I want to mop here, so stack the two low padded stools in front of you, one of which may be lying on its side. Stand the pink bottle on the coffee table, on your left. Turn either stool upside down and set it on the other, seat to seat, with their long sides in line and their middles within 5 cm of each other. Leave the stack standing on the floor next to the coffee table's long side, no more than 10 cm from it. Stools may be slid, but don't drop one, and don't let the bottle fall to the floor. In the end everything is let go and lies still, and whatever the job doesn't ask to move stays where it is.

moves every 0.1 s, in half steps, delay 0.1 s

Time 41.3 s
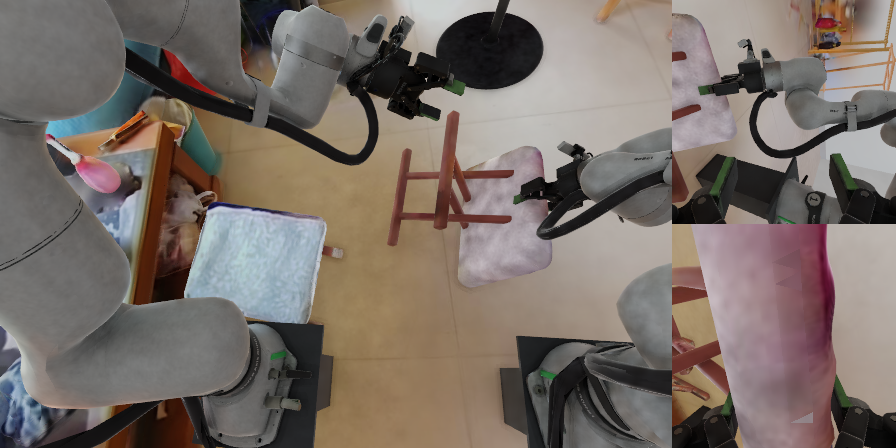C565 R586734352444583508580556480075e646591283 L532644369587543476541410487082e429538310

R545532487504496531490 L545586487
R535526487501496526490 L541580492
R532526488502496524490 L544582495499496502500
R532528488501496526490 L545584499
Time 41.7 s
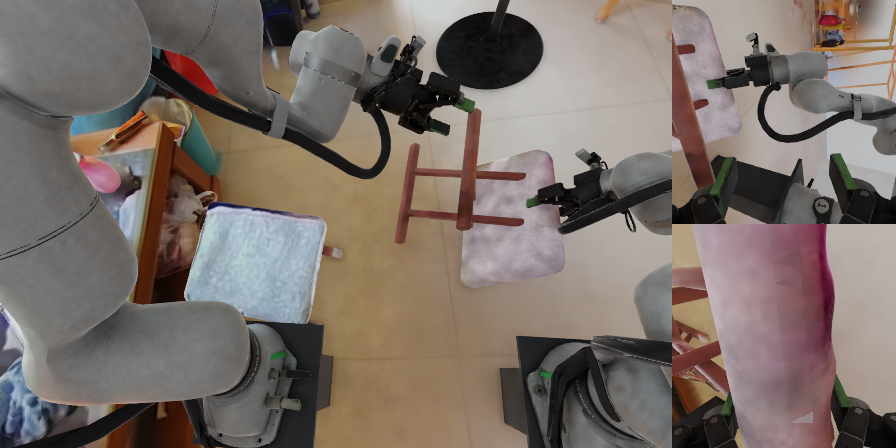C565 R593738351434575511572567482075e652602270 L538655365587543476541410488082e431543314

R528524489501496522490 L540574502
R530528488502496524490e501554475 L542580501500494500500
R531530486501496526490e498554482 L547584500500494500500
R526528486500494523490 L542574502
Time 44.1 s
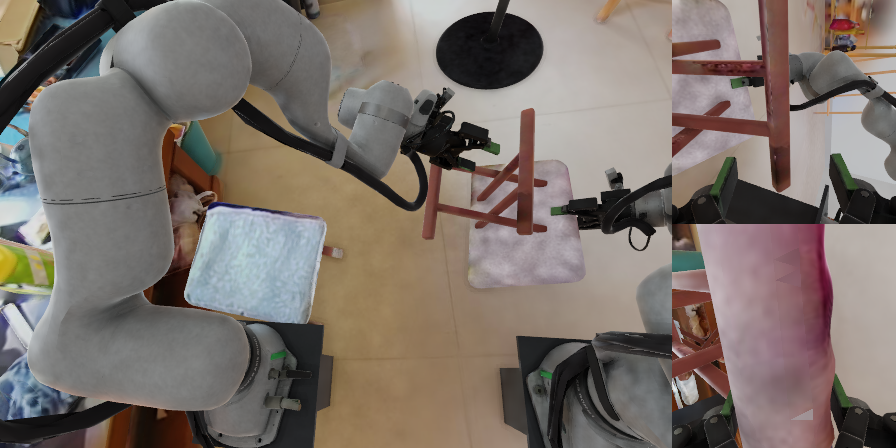C565 R606750350415550517548587488075e650620269 L554683361588543478542410490082e441565328

R494498481495492502490 L503506503
R494498481495492502490 L503506503
R494498481495492502490 L503506503
R494498483495492502490 L504506501
R494498483495492502490 L504506501
R494498483495492502490 L503504499
R494498483495494502490
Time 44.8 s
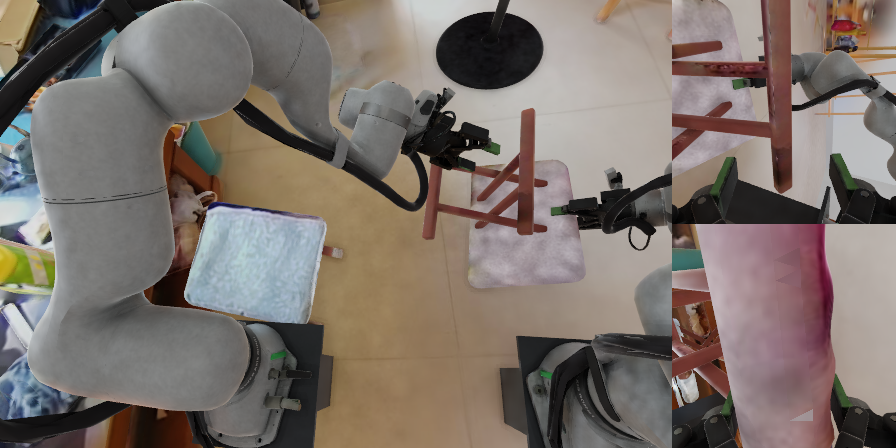C565 R606750350415550516548587488075e650620270 L554684361587544479543410490082e441565328

R494498483495494502490
R494498483495494502490
R494498483497496503490
R494498483497496503490
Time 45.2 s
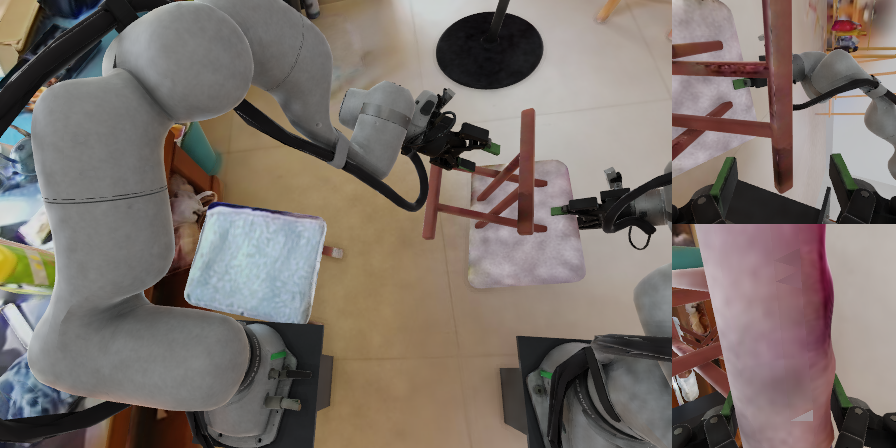C565 R606750350415550515548587488075e650620271 L554684361587544479543410490082e441565328

R494496483
R494496483
R494496483
R494496483
R494496483
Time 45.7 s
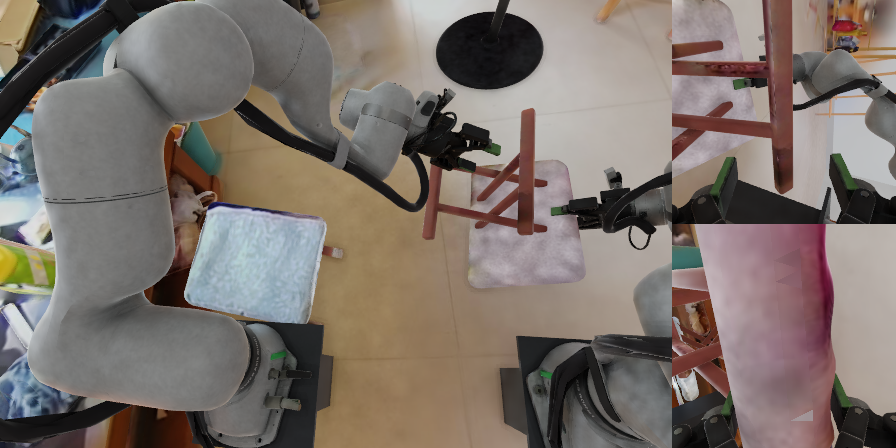C565 R606750349414550515548587488075e650620271 L554684361587544479543410490082e442565328

R494496483
R494496483
R494496487
R495496492
R494494498
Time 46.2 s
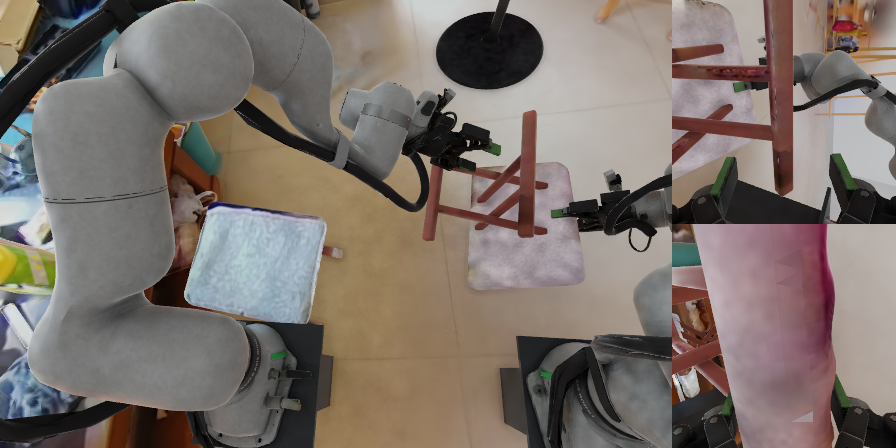C565 R606750347414549513548587488075e650620271 L554684361587544479543410490082e441565328

R496494501
R496494501
R496494501
R496494501
R496494501
R496494501 L518510496499498502500
R496494501 L537520492
R496494501 L556532486
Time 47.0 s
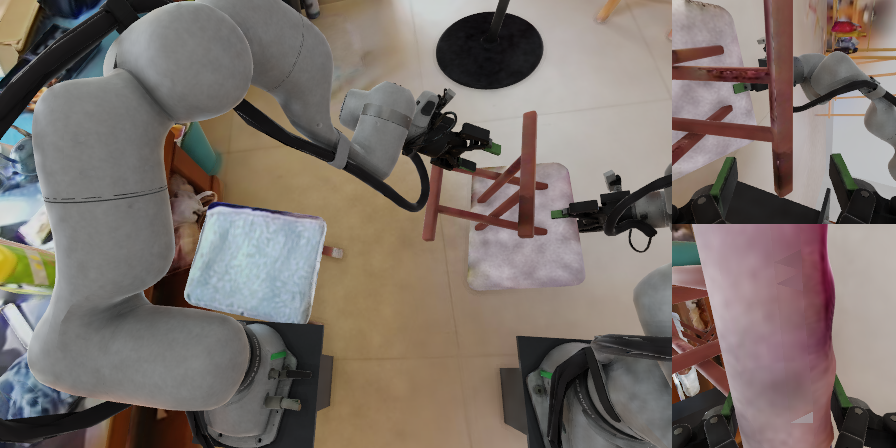C565 R606750347414549513548587488075e650619271 L555684361588544480543410490082e443566328

R496494501e497482520 L572540484502500505500
R496494501e496480524 L578546484
R496494501 L582548485502500505500
R497494503 L581548487
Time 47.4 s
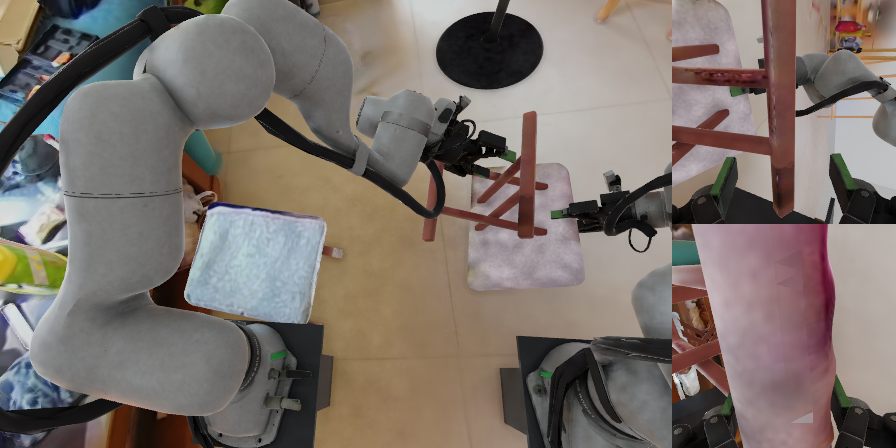C565 R606750347414549512548587488075e649618273 L565690357587545480544411490082e448572329

R497496503 L580548491502498505500
R497496503e496486516 L579548493502498505500
R499496504e496484518 L581548493502496505500
R499496504 L577544494501496504500
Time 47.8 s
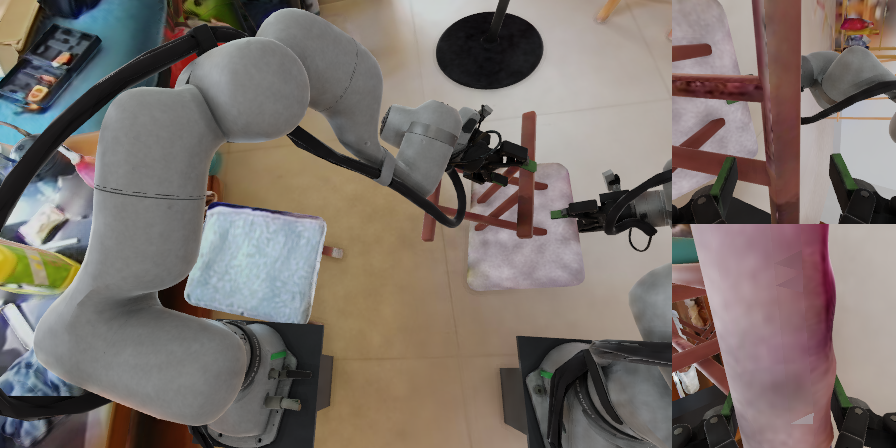C565 R605750347414549512548587488075e649617275 L576696354586547480546412488082e456579328

R498496506 L575544493500496506500
R498496506 L551532499499496504460
R498496506 L532520505499498504460
R498496506 L514512509499498504460
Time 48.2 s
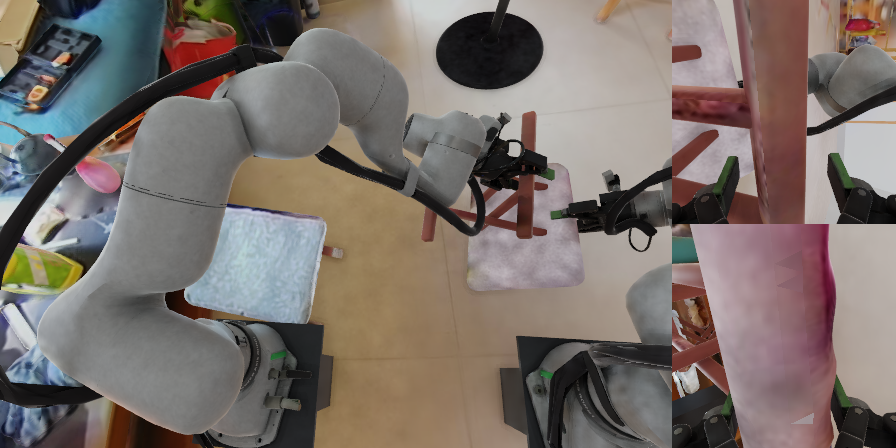C565 R605750347414549511548587488075e648616277 L585700352586548481547412488069e462585326

R498496506 L504506512499498504460
R498496506 L502506507499500504460
R500496506 L501506504499500504460
R500496506 L499506502499500504460
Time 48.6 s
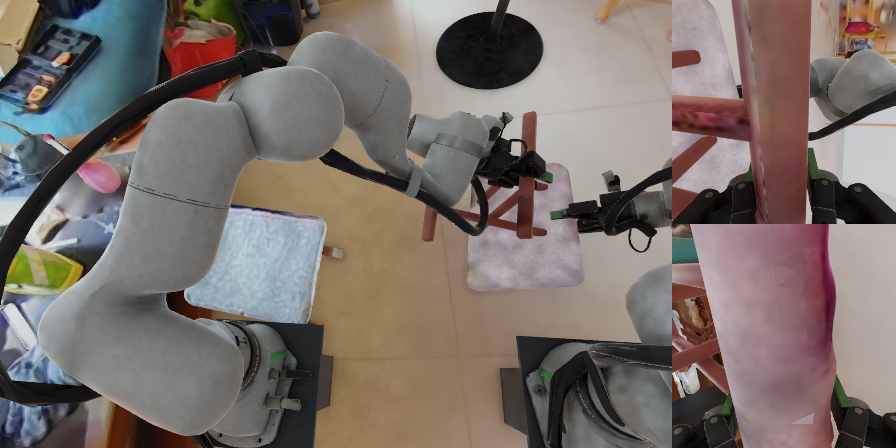C565 R605750347414549512548587488075e648616277 L585701354586548482547412488031e463586326

R500496506 L502504501497500503470
R500496506 L502504501497500503470
R498496506 L502504501497500503470
R500496506 L502504501
R498496506 L502504501
R498496506 L502504501
R498496506 L502504501
